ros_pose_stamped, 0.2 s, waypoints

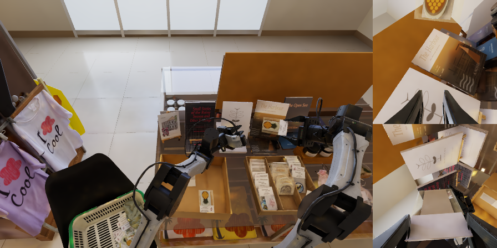R 425 -359 309, 68 50 -54, -67 13 -73, 59. L 508 -217 212, 52 -85 5, -54 -37 -76, 24. Camera -51 53 876, 67 -4 -74, -4 -100 2
right_pose: {position: {x: 0.4254, y: -0.3587, z: 0.3093}, orientation: {x: -0.652, y: 0.585, z: -0.097, w: 0.472}}
right_gripper: {position: 0.0595}
left_pose: {position: {x: 0.5076, y: -0.2173, z: 0.2116}, orientation: {x: 0.405, y: -0.557, z: 0.722, w: 0.059}}
left_gripper: {position: 0.0244}

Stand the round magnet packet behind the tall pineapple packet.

right_pose: {position: {x: 0.4362, y: -0.3716, z: 0.2797}, orientation: {x: -0.717, y: 0.550, z: -0.132, w: 0.407}}
right_gripper: {position: 0.0526}
left_pose: {position: {x: 0.5130, y: -0.1993, z: 0.2245}, orientation: {x: 0.500, y: -0.521, z: 0.684, w: 0.100}}
left_gripper: {position: 0.0255}
